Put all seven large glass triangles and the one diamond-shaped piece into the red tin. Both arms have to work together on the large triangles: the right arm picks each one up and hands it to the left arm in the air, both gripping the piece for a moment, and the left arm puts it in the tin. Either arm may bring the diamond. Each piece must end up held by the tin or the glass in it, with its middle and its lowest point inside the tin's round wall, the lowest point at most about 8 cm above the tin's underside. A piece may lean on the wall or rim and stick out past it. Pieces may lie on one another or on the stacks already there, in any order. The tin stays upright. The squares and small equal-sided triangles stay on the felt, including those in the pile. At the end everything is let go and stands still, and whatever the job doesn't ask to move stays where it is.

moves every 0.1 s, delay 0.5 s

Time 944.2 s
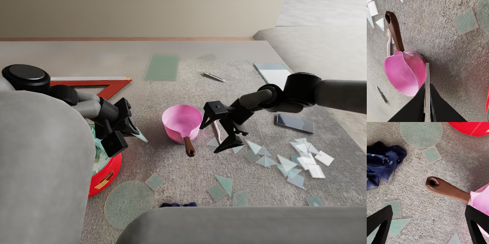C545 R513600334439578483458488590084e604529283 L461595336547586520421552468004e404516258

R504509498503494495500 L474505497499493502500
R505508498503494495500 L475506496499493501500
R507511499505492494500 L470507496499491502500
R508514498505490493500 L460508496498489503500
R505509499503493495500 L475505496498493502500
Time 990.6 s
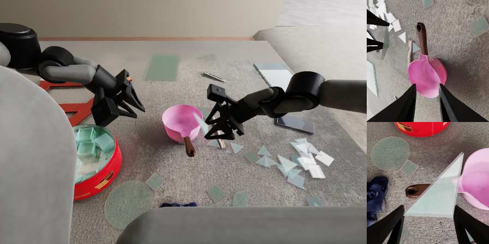C545 R511597341427568503508504600056e604527282 L468576339556582507420557479026e407515264

R492497494500498502500 L520498504501503499500
R494499493 L515499503
R495497495500499501500 L511500503501501500500
R494496496 L508500502
R496497497 L507502502501501501500
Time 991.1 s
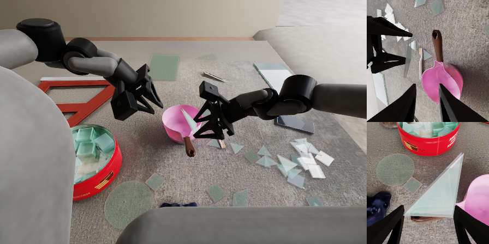C545 R502592339420560502502500600056e604530283 L480574339558582501419557487026e408520270

R497498497 L506504501
R498498498 L506505501
R498498498 L506505501
R498498498 L505504501
R498498497 L503504499
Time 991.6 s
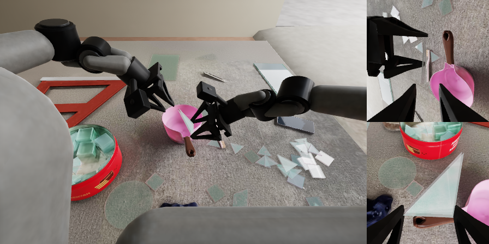C545 R500592337419559501501500600056e604532283 L487574340559581500420559490026e409522274

R499498497 L501503499
R499498498 L500503499
L500503500
L500503500
L500503500
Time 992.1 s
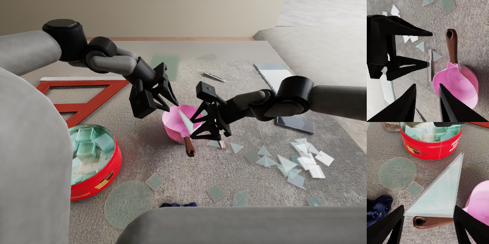C545 R500591337419559501501500600056e604532283 L489574341559581501420559492026e410523275

L499503500
L499503500
hold
hold
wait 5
L503504500500501500500
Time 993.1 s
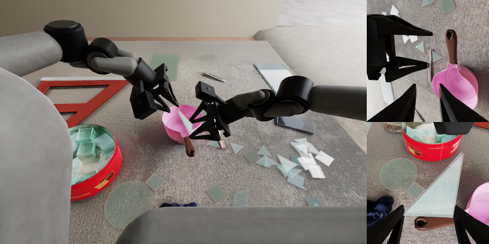C545 R500591337419558500500500600056e604532283 L489575341559581501419558492026e410524276

R500499499 L506508500
L512514499501502499500
L515518499
L517516498500502497500
L515513499500501497500
L510508500
L506505500
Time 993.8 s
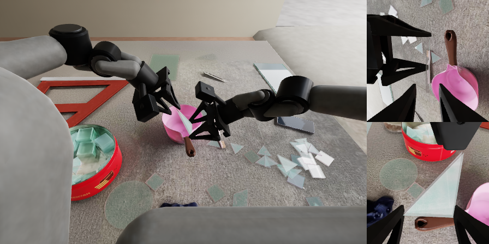C545 R499591336419558500500500600056e604532283 L490578341558582501419558492026e410526277

L504500499501501499495
L502498500501501499495
L502497500500500499490
L501497500500500499490
L501497500500500499491
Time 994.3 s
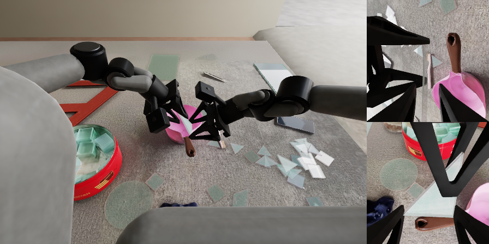C545 R499591336419558500500500600056e604532283 L496586341559581501419559494026e411532279

L501498500500500499494
L501498500500500499495
L500498500500500500495
hold
L500498500
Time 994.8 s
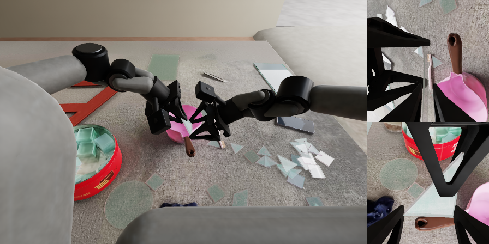C545 R500591336419558500500500600056e604532283 L496586341559581501419559495012e411532280

hold
L500498500500500500505
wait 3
R500499500500499501516
R500499500500499501516
R500499500500499500511
hold
hold
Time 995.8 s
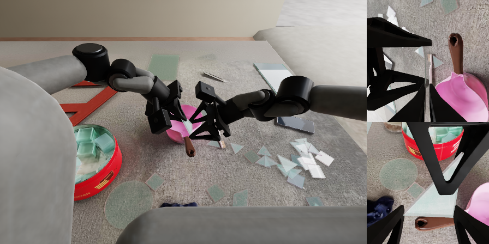C545 R500591337419558500500500600056e604532283 L497586341559581501420559494004e411532280

hold
hold
R504497500
R507494501 L499499500
R517490501501499500500 L493501500
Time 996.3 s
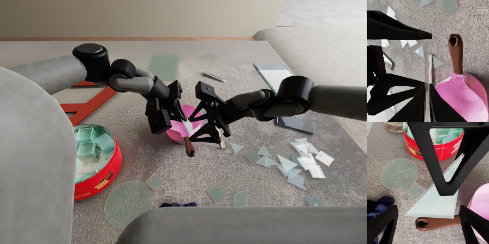C545 R499591336419558500500500600071e604531283 L497586341559581501420559494004e411532280

R524487501502498500500 L487503500
R529493501504494497500 L474506500499497500500
R530501500505490495500 L464508501499494501500
R522503501504492496500 L468508501499495502500
R522506504504493496500 L468506499499494502500
R522507502505490496500 L466505499498493502500
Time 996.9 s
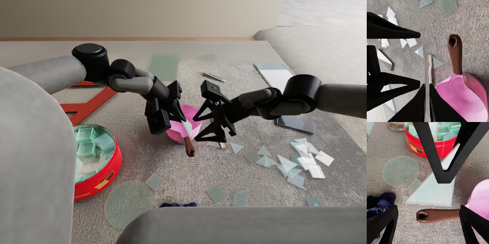C545 R504590336419559499498500600071e606529281 L496586340559580500420559495004e411532279

R526510503506490494500 L458507499498491503500
R517506501503494496500 L474504500499494501500
R515506501503494497500 L473505499498494502500
R519507501505491496500 L469505499498493502500
R526511502505490495500 L460506498498491502500
